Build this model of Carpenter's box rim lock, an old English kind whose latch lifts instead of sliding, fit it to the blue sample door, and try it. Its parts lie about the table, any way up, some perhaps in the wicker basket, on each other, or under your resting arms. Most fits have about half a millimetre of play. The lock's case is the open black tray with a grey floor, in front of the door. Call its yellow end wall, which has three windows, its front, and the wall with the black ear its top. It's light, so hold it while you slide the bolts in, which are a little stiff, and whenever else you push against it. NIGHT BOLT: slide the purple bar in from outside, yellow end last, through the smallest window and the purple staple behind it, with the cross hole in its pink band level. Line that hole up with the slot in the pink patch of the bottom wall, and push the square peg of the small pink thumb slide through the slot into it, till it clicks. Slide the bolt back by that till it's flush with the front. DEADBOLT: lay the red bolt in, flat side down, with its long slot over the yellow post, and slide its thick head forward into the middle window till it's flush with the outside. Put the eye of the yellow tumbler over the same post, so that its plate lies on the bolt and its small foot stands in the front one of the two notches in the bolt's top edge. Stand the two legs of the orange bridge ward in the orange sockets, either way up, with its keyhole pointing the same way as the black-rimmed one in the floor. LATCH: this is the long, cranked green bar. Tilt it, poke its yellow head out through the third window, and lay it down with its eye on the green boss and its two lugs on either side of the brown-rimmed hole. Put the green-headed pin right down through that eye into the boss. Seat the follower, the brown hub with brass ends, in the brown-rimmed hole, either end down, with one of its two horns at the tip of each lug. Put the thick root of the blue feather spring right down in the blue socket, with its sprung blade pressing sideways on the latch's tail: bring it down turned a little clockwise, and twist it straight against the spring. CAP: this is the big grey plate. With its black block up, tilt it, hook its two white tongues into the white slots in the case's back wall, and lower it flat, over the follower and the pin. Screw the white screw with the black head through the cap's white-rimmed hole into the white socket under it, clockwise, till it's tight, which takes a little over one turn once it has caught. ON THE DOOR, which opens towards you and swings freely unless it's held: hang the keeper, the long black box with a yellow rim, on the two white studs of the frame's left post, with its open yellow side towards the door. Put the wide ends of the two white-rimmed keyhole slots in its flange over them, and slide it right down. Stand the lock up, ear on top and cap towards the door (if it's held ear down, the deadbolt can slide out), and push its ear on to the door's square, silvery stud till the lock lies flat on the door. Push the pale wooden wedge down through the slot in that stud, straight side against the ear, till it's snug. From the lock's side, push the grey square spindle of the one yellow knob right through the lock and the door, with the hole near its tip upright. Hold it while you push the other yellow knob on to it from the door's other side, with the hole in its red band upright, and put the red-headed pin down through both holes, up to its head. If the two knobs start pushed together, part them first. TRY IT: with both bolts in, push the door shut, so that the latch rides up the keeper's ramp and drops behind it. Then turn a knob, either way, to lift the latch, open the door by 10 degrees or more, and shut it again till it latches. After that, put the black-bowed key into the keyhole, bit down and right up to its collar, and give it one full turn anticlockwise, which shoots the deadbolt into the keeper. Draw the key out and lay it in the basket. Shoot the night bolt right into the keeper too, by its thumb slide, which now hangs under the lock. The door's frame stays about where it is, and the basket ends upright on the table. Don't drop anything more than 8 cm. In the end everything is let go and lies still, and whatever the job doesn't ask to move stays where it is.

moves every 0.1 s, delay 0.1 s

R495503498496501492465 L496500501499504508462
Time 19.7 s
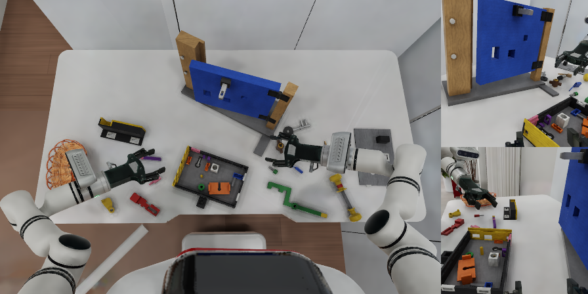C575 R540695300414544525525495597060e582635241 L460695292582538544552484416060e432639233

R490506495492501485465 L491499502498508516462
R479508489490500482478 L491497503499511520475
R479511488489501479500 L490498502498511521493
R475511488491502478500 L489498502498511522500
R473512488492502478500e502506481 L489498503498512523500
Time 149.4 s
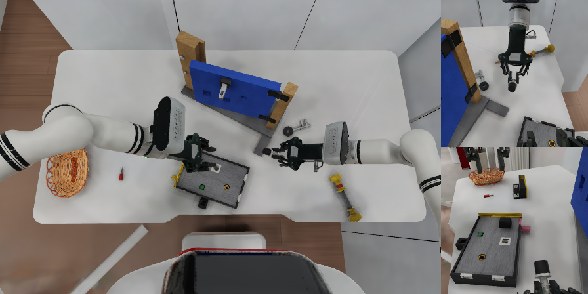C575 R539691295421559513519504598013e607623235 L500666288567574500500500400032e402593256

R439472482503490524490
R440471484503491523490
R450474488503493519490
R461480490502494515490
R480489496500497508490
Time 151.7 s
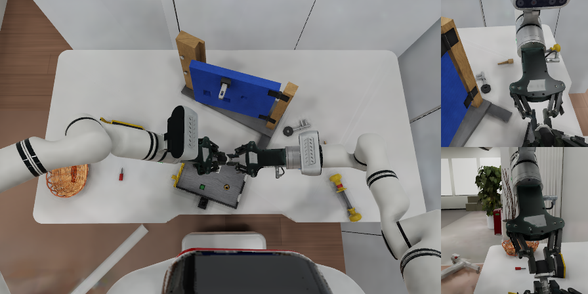C575 R508676287402521501501499600013e590633241 L505672287568573503502502400017e405596258

hold
hold
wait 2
R500500500500500500514
R500500500500500500509
R500500500500500500506
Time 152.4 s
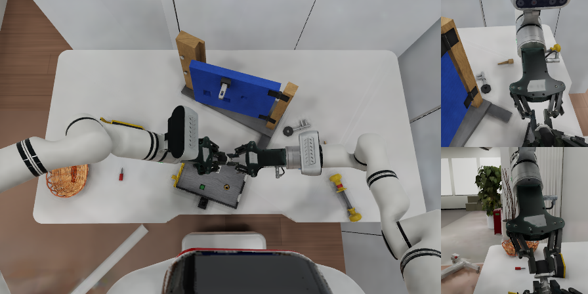C575 R508676287402521501501499600018e590632241 L505672287568573503502502400017e405596258

hold
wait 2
R515497501
R530494501
R532495499493503499500
R526496496487505498500
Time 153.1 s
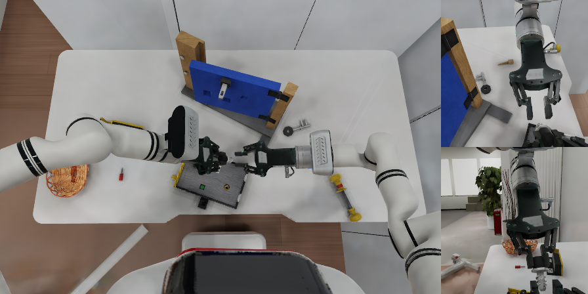C575 R515675287402521502502502600022e593631240 L505672287568573503502502400017e406596258

R519499492483508497500
R515502490479511496500
R514504488478512495500 L498510501499501509490
R515504488477511495500 L496520501499502519490
R514505488477511495500 L497523505502505525490
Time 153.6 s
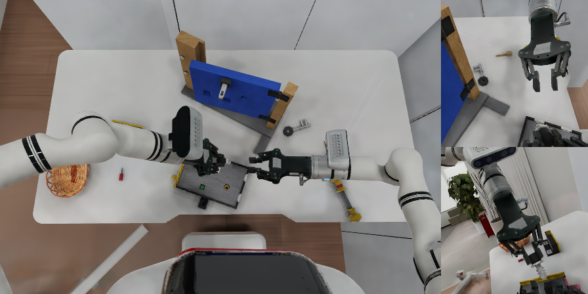C575 R523673283404527509519538591022e602631227 L504676287561579502503500400017e410594261

R513505489478512495500e511497472 L497524505502506526490
R510510486478512496500e506499471 L498525504501507527490
R506515484478512497500 L499526503500506527490
R499524479478513498500 L501527500500506525490e568512513
R494530477479515498500 L500528498500505522490e565520503
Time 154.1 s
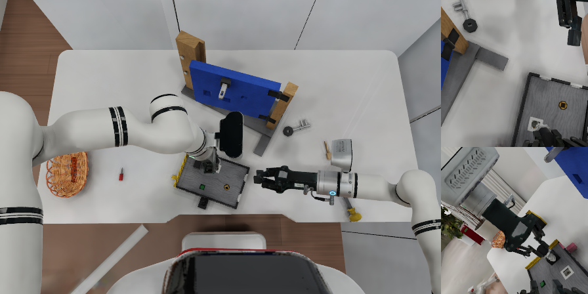C575 R526678276408537516538570560022e606630213 L500690290516599501495501400017e438587276

R489536474479515499500 L501529495499503513490
R486538474480516501500 L503529496499502505490
R484539474479516501500 L501518498
R483539474478516501500 L501506498
R485537476480515500500 Le496507499
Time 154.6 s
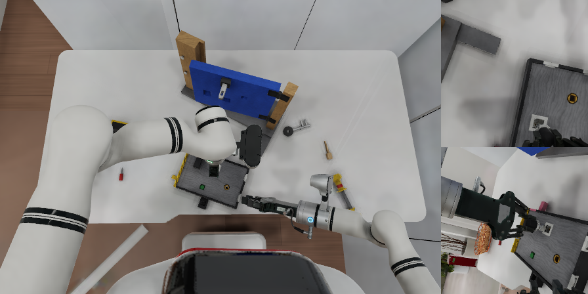C575 R520697262414544525548586515022e599632198 L500701289499600500492500400017e455595275

R486535476481515500500 Le496507499
R487527485487511500500e478506485 L499502499
R487520492492507500500
R484513501496503501500
R483511505
